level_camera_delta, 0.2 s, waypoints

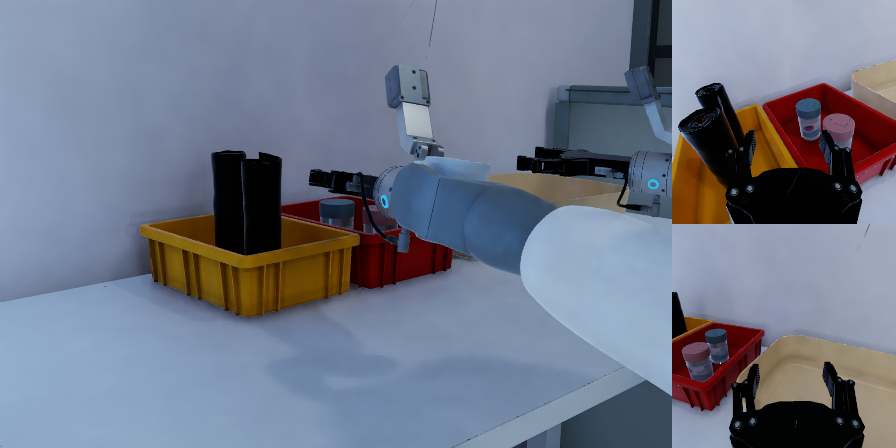R 287 146 1164, -85 -3 52, 53 -6 85, 72. L 14 151 977, -36 8 93, 92 19 34, 72. Camera 290, 0 20 98, 100 0 0

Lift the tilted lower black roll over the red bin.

L481494482499492493500
